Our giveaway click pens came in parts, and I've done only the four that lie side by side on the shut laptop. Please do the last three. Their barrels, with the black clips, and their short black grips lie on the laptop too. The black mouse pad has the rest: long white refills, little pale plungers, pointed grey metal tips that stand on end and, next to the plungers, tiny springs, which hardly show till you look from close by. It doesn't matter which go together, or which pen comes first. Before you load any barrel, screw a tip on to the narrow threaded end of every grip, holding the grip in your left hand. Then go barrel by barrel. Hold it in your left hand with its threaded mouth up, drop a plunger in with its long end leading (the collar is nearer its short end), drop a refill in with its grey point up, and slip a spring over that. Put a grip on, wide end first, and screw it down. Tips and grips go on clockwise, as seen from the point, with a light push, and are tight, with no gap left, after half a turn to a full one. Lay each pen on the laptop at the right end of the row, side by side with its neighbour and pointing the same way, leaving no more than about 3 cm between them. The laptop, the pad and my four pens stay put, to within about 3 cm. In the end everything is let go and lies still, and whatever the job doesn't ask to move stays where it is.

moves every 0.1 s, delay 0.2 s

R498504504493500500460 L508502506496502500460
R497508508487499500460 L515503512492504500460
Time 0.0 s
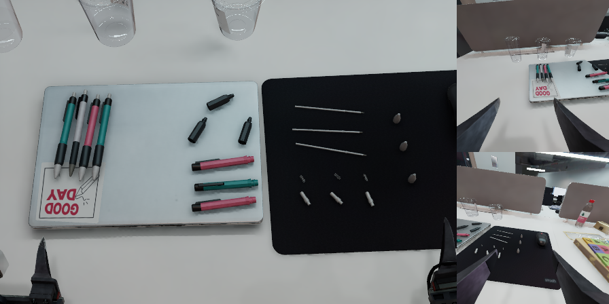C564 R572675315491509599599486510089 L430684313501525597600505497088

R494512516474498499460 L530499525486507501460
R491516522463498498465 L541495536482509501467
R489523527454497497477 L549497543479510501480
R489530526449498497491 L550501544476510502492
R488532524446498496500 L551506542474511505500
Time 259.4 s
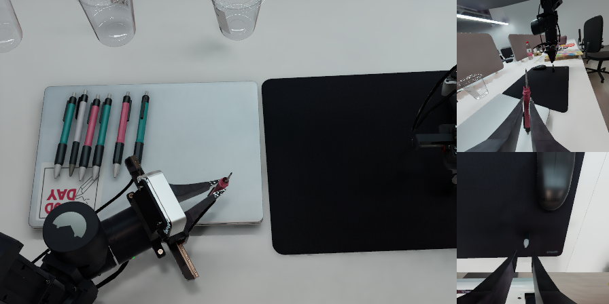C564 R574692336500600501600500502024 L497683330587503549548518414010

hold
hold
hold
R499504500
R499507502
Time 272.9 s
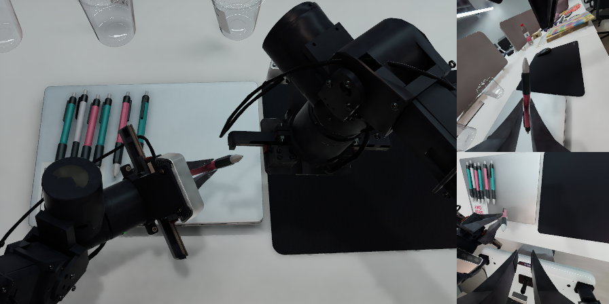C564 R516662324475596509596524510022 L493680337579531553534551421010

R523499494 L478521512506531558492
R510501496 L478523508501539554492
R503501498 L477522505497543550492
L477521502492549543492
R500501498 L477520501488552539492
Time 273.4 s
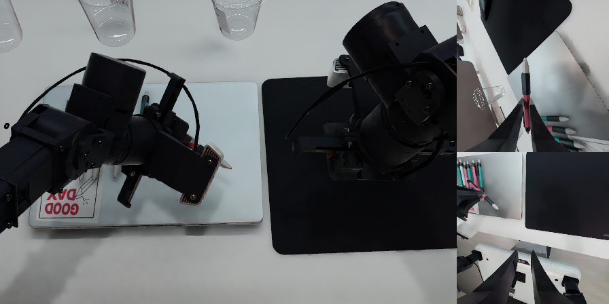C564 R529661322475596509596524511022 L485686348541586530440550438010

R500501498 L476520501484552532492
L474519502481549527492
L478520504483536518492
L481521505487524511492
L489517504492512505492
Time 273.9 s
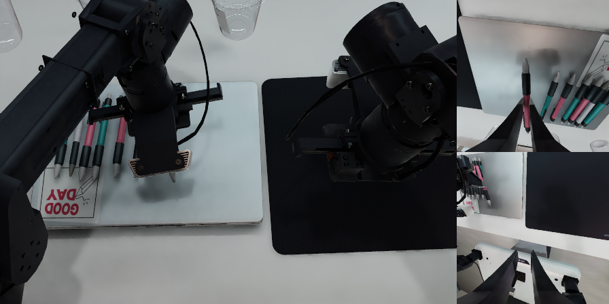C564 R529661321474596509596525511022 L477696354505600494400504496010

L494514503495505503492
L498509500497501501492
L498506497
L499503496
L499503495
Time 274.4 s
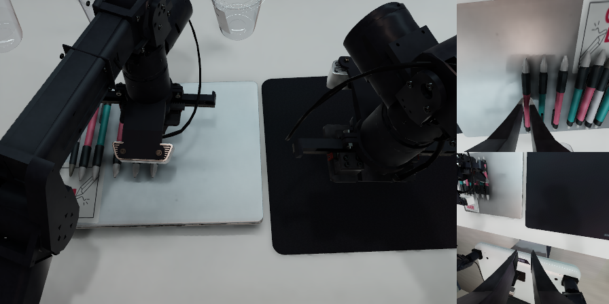C564 R529661321474596508596525511022 L474702358500599490400501505010

L499503495
L499503495
L499503495
L499503496
L499503496
L499503496
L499502496
L499502496
L499502496498500501514
L499502497498500501510
L499501497498500501507
L500499499
hold
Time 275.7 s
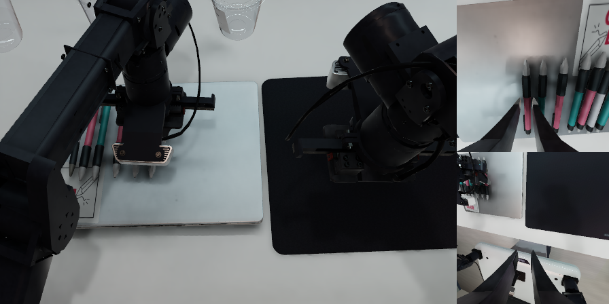C564 R529661321474596508596525511022 L473703357499599488400500505019

hold
hold
hold
L500495497
L500491495
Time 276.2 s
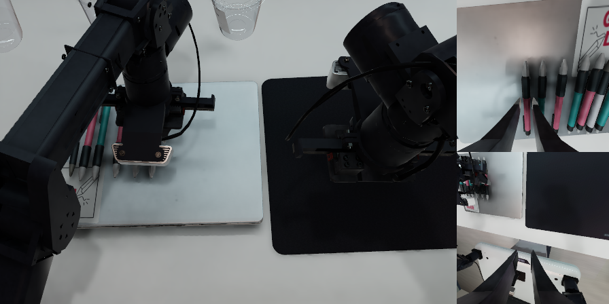C564 R529661321474596508596525511022 L473703357499599487400500505019

L500482487
L500473481
L500466474
L500465469
L501467468
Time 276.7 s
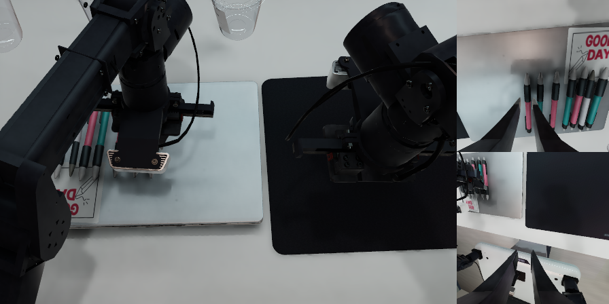C564 R529661321474596508596525511022 L473695348498599485400499506019

L501470469
L500478476
L500484483
L500492492
L501496497
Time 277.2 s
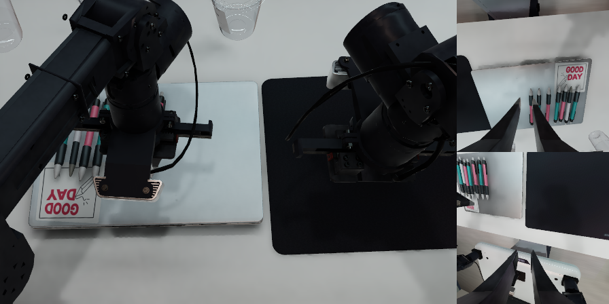C564 R529661321474596508596525511022 L473684336498599487400499506019

L501498500
L501498500
L501498500
L501498500
L500498500
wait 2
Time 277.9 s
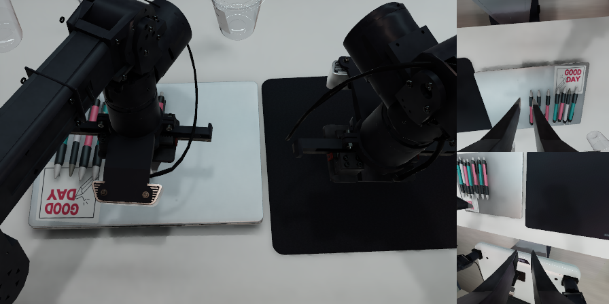C564 R529661321474596508596525511022 L473683335499599487400499506019

hold
hold
hold
hold
hold
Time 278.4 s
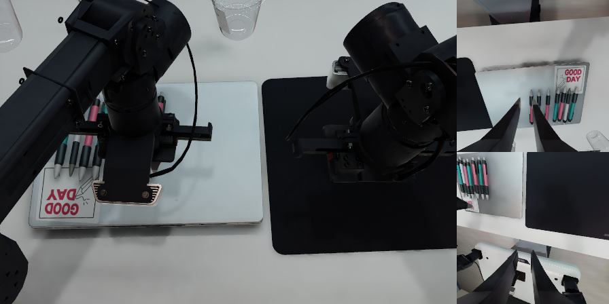C564 R529661321474596508596525511022 L473682335499599487400500505019

hold
hold
hold
hold
hold
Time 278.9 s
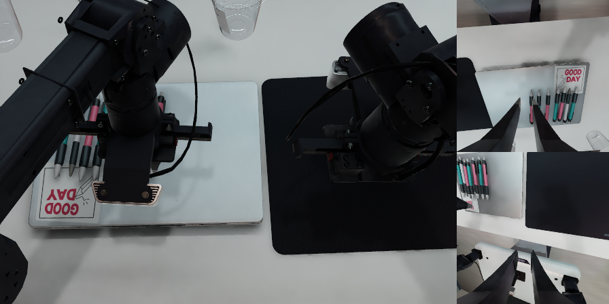C564 R529661321474596508596525511022 L473682335499599487400500505019

hold
hold
hold
hold
hold
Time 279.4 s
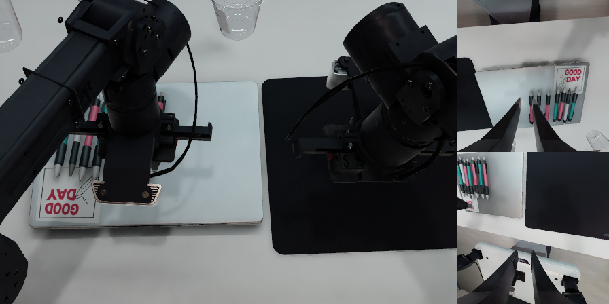C564 R529661321474596508596525511022 L473682335499599487400500505019

done
